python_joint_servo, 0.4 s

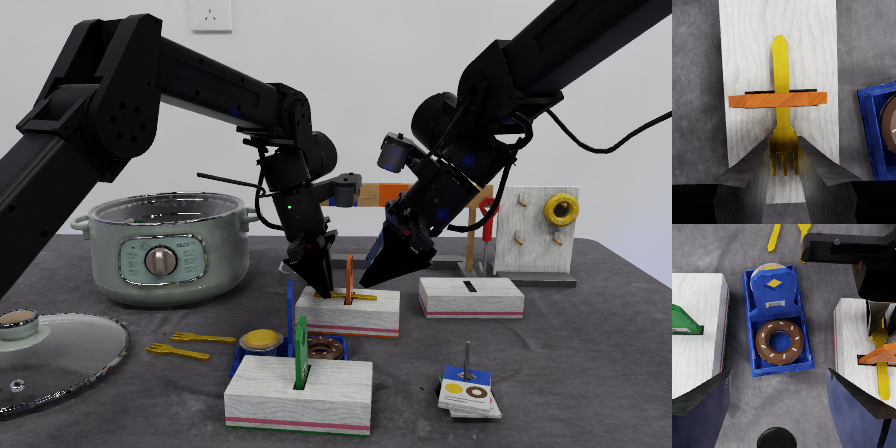R joints 28 101 71 -35 -33 -50, 312 -40 117, 6 64 -77, 100 -9 0, 59. L joints -29 139 125 -68 17 68, 417 18 54, -3 -32 -95, -99 13 -1, 17. Camera -224 -15 309, 97 3 -25, 3 -100 0
right.servo_j([0.482, 1.769, 1.236, -0.616, -0.573, -0.876])
right.gripper.move(0.059)
left.servo_j([-0.510, 2.435, 2.184, -1.188, 0.302, 1.182])
left.gripper.move(0.017)

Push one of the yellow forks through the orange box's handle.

right.servo_j([0.385, 1.957, 1.457, -0.683, -0.650, -0.955])
right.gripper.move(0.058)
left.servo_j([-0.526, 2.453, 2.220, -1.202, 0.299, 1.161])
left.gripper.move(0.030)
